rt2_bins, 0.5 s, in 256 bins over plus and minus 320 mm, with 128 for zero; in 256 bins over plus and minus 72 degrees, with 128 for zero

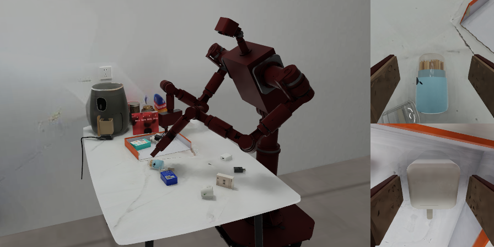R 381 -247 36, -1 0 -100, -96 -29 1, 52. L 563 77 91, 53 -36 -77, -56 -83 0, 58. Camera 986 1678 841, -32 -88 -34, -94 34 0

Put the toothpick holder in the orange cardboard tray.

0 128 128 138 128 128 128 71 128 128 128 128 128 128 55
